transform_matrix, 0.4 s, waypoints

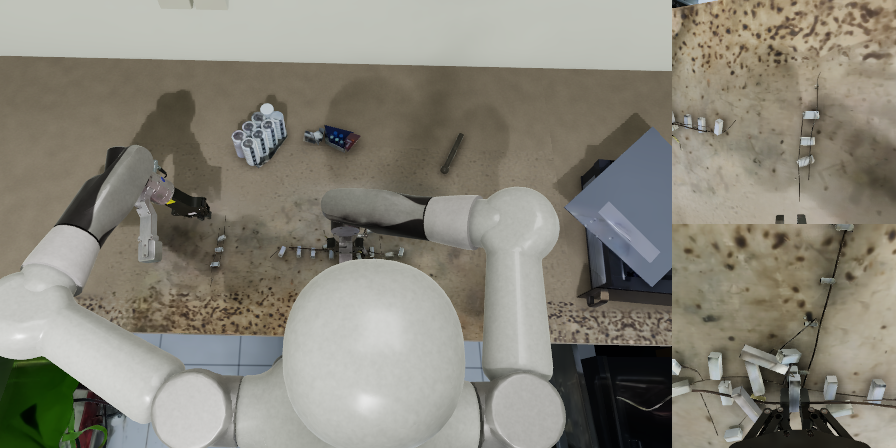R 382 13 25, 0 -2 -100, -2 100 -2, 9. L 435 350 117, 2 -40 -91, -5 91 -40, 12. Camera -10 37 1220, 36 0 -93, 2 -100 1
right matrix: -1.000 -0.021 0.001 0.382 -0.021 1.000 -0.019 0.013 0.000 -0.019 -1.000 0.025; gripper: 0.009
left matrix: -0.999 -0.045 0.018 0.435 -0.049 0.913 -0.404 0.350 0.002 -0.405 -0.914 0.117; gripper: 0.012

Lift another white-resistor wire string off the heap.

right matrix: -1.000 -0.021 0.001 0.381 -0.021 1.000 -0.019 0.013 0.000 -0.019 -1.000 0.070; gripper: 0.000
left matrix: -0.999 -0.047 0.013 0.433 -0.049 0.913 -0.404 0.350 0.007 -0.404 -0.915 0.116; gripper: 0.013
